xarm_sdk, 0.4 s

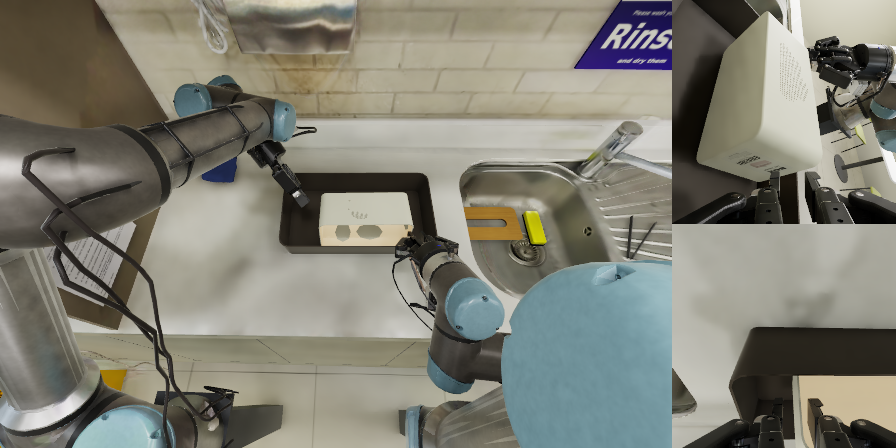R 412 -169 269, 73 7 -68, -7 100 3, 24. L 491 99 296, -62 -59 -52, -63 -2 77, 23. Camera 77 -1 932, 48 3 -88, 3 -100 -1
right.set_servo_cartesian([411.6, -169.1, 268.7, 177.7, 47.0, -177.8])
right.set_gripper_position(230)
left.set_servo_cartesian([490.6, 99.0, 295.8, 123.8, -21.2, -59.8])
left.set_gripper_position(228)

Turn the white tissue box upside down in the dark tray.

right.set_servo_cartesian([407.5, -197.8, 278.4, 178.3, 34.5, -191.3])
right.set_gripper_position(232)
left.set_servo_cartesian([496.3, 89.2, 283.9, 123.8, -21.3, -60.0])
left.set_gripper_position(237)
